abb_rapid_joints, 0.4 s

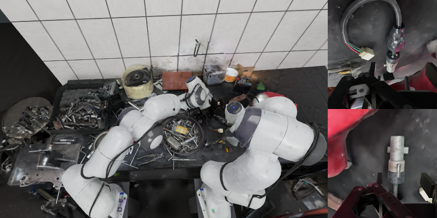R joints -31 2 1 -157 -70 166 -4, 370 -479 75, 13 -33 -93, -62 71 -34, 64. L joints -41 58 -10 -68 -44 131 126, 452 -400 93, -31 -60 -74, 63 -71 31, 78. Camera -94 -25 1127, 51 -1 -86, -4 -100 -2
T_ROB_R: MoveAbsJ [-30.8,1.9,1.0,-157.0,-69.5,166.4,-4.0], vmax, fine, tool0;
T_ROB_R: g_MoveTo 63.6;
T_ROB_L: MoveAbsJ [-41.2,57.7,-10.0,-67.6,-44.4,131.3,126.3], vmax, fine, tool0;
T_ROB_L: g_MoveTo 78.1;

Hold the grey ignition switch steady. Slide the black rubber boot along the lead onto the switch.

T_ROB_R: g_MoveTo 64.0;
T_ROB_L: MoveAbsJ [-41.5,59.9,-11.0,-65.2,-45.0,131.6,127.9], vmax, fine, tool0;
T_ROB_L: g_MoveTo 78.4;
